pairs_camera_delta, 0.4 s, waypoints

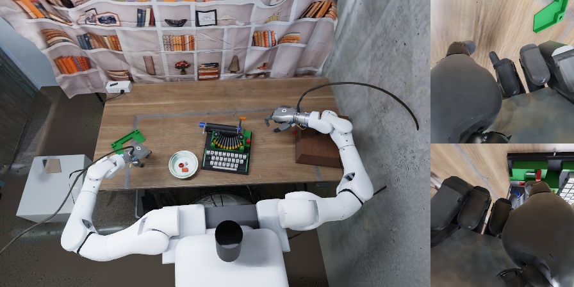R 281 -80 1322, -23 43 87, 57 79 -24, 20, tips -46 -149 232, -45 -177 232, -14 -138 140, 5 -143 133, 20 -150 124. L -374 90 1380, -19 39 90, 28 -86 43, 27, tips -65 149 220, -64 185 220, -32 150 130, -9 154 129, 2 168 111. Camera 1332, -1 -47 -88

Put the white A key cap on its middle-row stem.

R: position x=+0 y=+0 z=+0 rotation rx=-0.1 ry=+0.0 rz=+0.0 grip=+2 thumb thumb_x=+0 thumb_y=+0 thumb_z=+0 index index_x=+0 index_y=+0 index_z=+0 | L: position x=-135 y=-7 z=+12 rotation rx=-1.3 ry=-11.9 rz=-26.1 grip=+3 thumb thumb_x=+0 thumb_y=+1 thumb_z=+0 index index_x=+0 index_y=+0 index_z=+0 middle middle_x=+0 middle_y=+0 middle_z=+0 little little_x=+0 little_y=+0 little_z=+0
